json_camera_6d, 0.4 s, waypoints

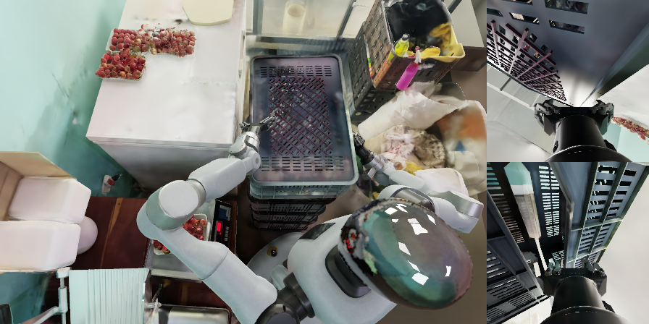R 415 -144 1249, -72 -69 -11, 40 -27 -87, 51. L 72 -191 1137, 25 -63 73, -90 13 42, 102. Camera 1305, 0 -38 -93
{"right": {"position": [0.415, -0.144, 1.249], "rotation": [-0.568, 0.674, -0.472, 0.401, -0.274, -0.874], "gripper": 0.051}, "left": {"position": [0.072, -0.191, 1.137], "rotation": [0.355, 0.765, 0.537, -0.900, 0.125, 0.417], "gripper": 0.102}}

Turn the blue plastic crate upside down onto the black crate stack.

{"right": {"position": [0.404, -0.143, 1.244], "rotation": [-0.549, 0.687, -0.476, 0.406, -0.279, -0.870], "gripper": 0.045}, "left": {"position": [0.079, -0.182, 1.144], "rotation": [0.350, 0.774, 0.528, -0.901, 0.125, 0.415], "gripper": 0.102}}
